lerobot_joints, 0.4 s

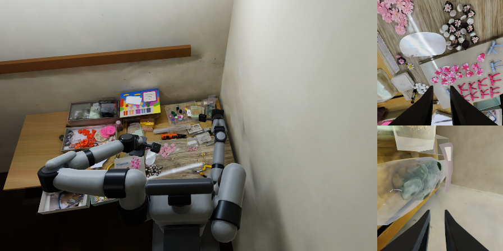R joints 5 -6 8 -99 -97 -7 -32, 632 -204 55, 89 -3 -46, 46 -1 89, 18. L joints -61 75 -78 -132 -9 38 -61, 324 213 122, 0 1 -100, -99 16 0, 20. Camera -188 -23 1191, 54 -1 -84, -2 -100 0
{"right_j1.pos": 5.5, "right_j2.pos": -6.3, "right_j3.pos": 7.6, "right_j4.pos": -98.8, "right_j5.pos": -96.9, "right_j6.pos": -7.2, "right_j7.pos": -31.8, "right_grip.pos": 20, "left_j1.pos": -61.0, "left_j2.pos": 75.4, "left_j3.pos": -78.1, "left_j4.pos": -132.4, "left_j5.pos": -9.1, "left_j6.pos": 37.9, "left_j7.pos": -61.1, "left_grip.pos": 22}

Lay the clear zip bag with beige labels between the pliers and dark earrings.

{"right_j1.pos": 5.5, "right_j2.pos": -6.3, "right_j3.pos": 7.5, "right_j4.pos": -99.1, "right_j5.pos": -96.2, "right_j6.pos": -7.5, "right_j7.pos": -31.8, "right_grip.pos": 21, "left_j1.pos": -61.0, "left_j2.pos": 75.4, "left_j3.pos": -78.1, "left_j4.pos": -132.4, "left_j5.pos": -9.1, "left_j6.pos": 37.9, "left_j7.pos": -61.1, "left_grip.pos": 23}
